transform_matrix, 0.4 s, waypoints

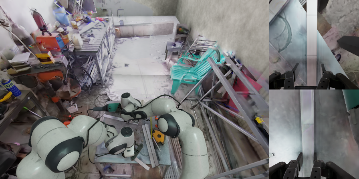R 592 53 16, 0 0 -100, 97 -24 0, 27. L 294 22 38, 0 0 -100, -82 58 0, 52. Camera -75 -44 1107, 70 3 -71, 2 -100 -2
right matrix: 0.238 0.971 0.003 0.592 0.971 -0.238 -0.001 0.053 0.000 0.003 -1.000 0.016; gripper: 0.027
left matrix: -0.575 -0.818 0.003 0.294 -0.818 0.575 0.000 0.022 -0.001 -0.002 -1.000 0.038; gripper: 0.052

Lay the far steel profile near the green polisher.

right matrix: 0.238 0.971 0.000 0.590 0.971 -0.238 -0.008 0.053 -0.008 0.002 -1.000 0.016; gripper: 0.044
left matrix: -0.575 -0.818 0.000 0.291 -0.818 0.575 0.000 0.022 0.000 0.000 -1.000 0.032
